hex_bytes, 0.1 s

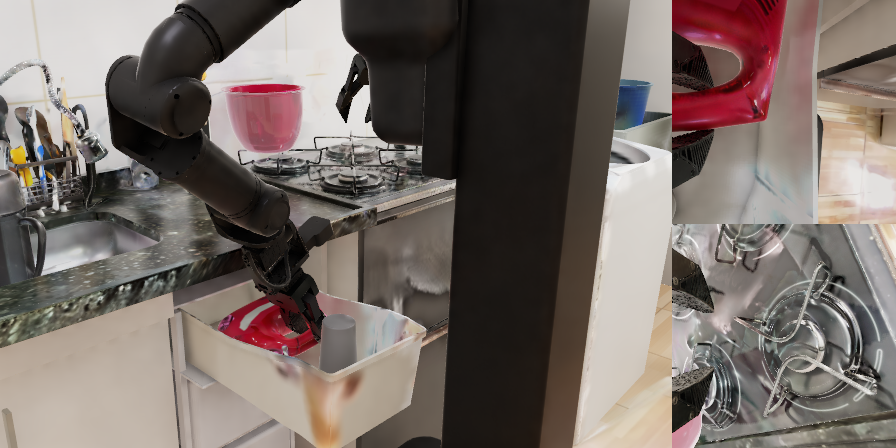R 47 256 1573, -24 88 40, -91 -6 -41, 52. L -40 593 1111, 28 89 36, 77 1 -64, 35. Camera 668, 0 31 95, 100 0 0

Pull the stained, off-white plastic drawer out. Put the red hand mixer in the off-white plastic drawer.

8008008008008008007437B37F7894800800800FFF
